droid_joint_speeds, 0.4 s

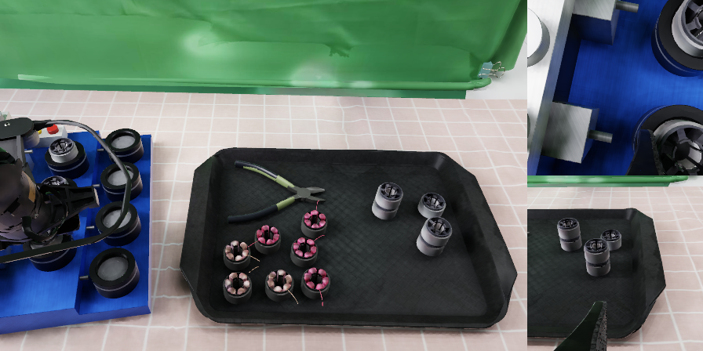R joints 0 -3 2 4 22 -3, 174 -293 138, 95 2 -31, 3 -100 0, 100. L joints -14 85 -47 25 37 -51, 325 278 96, 41 17 -90, 35 -94 -2, 46. Camera 17 28 521, 68 -2 -73, 0 -100 2

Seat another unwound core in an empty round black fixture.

[0.00, 0.00, 0.00, 0.00, 0.00, 0.00, 0.00, -0.72, 0.15, -0.31, 0.10, 0.08, -0.06, 0.53]
